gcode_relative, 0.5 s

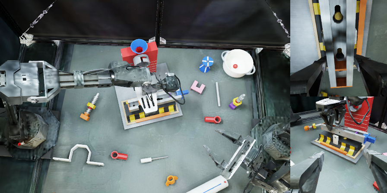R -22 -186 162, 60 80 -6, 80 -60 3, 60. L 122 47 88, 1 -1 -100, -95 -30 -1, 40. Camera -180 24 943, 36 2 -93, 5 -100 0

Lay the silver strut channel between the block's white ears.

T2 G91 G1 X-2.1 Y0.0 Z-4.8 A0.4 B0.2 C-0.3 S0.0
